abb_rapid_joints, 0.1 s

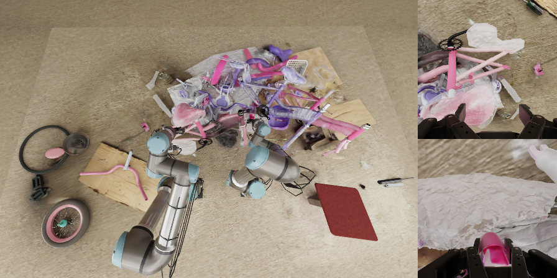R joints 63 -76 136 -183 -78 -19, 556 -299 81, 57 -5 -82, 8 100 -1, 44. L joints 73 -127 112 -103 -81 -16, 373 298 430, 50 2 -87, -4 100 0, 87. Camera 94 113 1248, 25 -3 -97, -3 -100 2
T_ROB_R: MoveAbsJ [62.7,-75.9,135.6,-182.7,-77.7,-18.6], vmax, fine, tool0;
T_ROB_R: g_MoveTo 44.2;
T_ROB_L: MoveAbsJ [73.1,-126.8,111.8,-103.5,-80.9,-16.4], vmax, fine, tool0;
T_ROB_L: g_MoveTo 87.0;

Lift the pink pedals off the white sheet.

T_ROB_R: MoveAbsJ [62.6,-76.6,135.9,-182.3,-77.6,-18.7], vmax, fine, tool0;
T_ROB_R: g_MoveTo 4.4;
